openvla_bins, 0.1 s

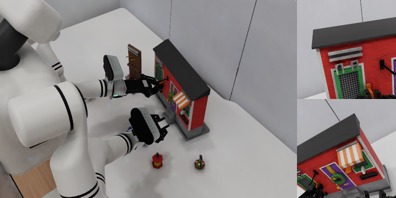R 46 77 1085, 56 -19 81, 48 87 -13, 22. L 40 -51 1238, 90 -7 42, 32 78 -54, 13. Camera 989, 0 -68 -73

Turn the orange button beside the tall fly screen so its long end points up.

128 128 128 128 128 128 90 126 127 127 129 128 128 59
